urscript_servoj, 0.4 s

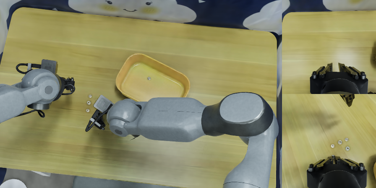R joints 15 78 -92 87 97 -27 19, 423 147 14, 19 40 -90, 91 -42 1, 8. L joints -16 -34 78 -99 -121 22 -46, 514 251 92, 42 -1 -91, 0 -100 0, 20. Camera 114 -41 1333, 29 3 -96, 11 -99 0
servoj([0.2630, 1.3683, -1.5995, 1.5105, 1.6892, -0.4698, 0.3233]) # right
rq_move(233) # right
servoj([-0.2822, -0.5944, 1.3587, -1.7302, -2.1168, 0.3919, -0.8028]) # left
rq_move(197) # left

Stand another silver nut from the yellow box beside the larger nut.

servoj([0.2745, 1.3824, -1.6194, 1.5036, 1.7027, -0.4568, 0.3189]) # right
rq_move(195) # right
rq_move(196) # left
